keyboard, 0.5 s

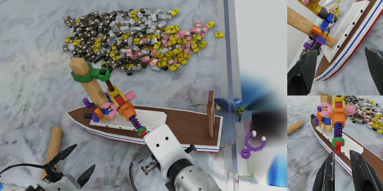R -100 546 268, -52 35 78, 83 -2 56, 17. L -279 609 269, 57 22 79, 43 74 -52, 59. Camera 717, -17 81 56, 98 21 0

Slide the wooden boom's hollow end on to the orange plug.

L> a32 f11 s10 k13 q14 l5
